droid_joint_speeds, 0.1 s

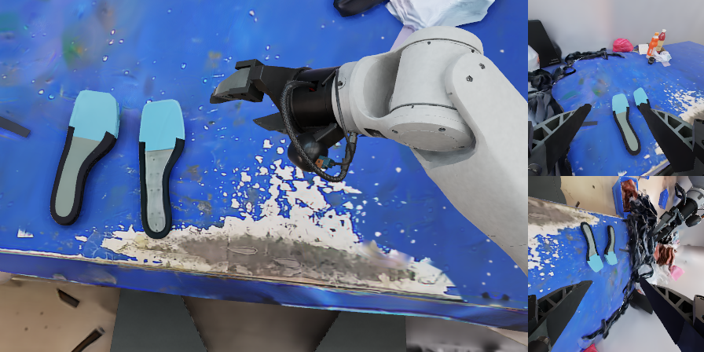R joints -56 -52 50 -111 -31 -34 60, 399 39 299, 18 75 -63, 5 64 77, 82. L joints 104 -74 -139 -112 15 35 -81, 368 396 258, 75 -34 -57, -41 -91 0, 82. Camera 110 -10 927, 31 2 -95, 6 -100 0

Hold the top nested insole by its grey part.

[0.41, 0.16, -0.59, 0.08, -0.10, -0.37, -0.06, 0.00, 0.00, 0.00, 0.00, 0.00, 0.00, 0.00, 0.00, 0.00]
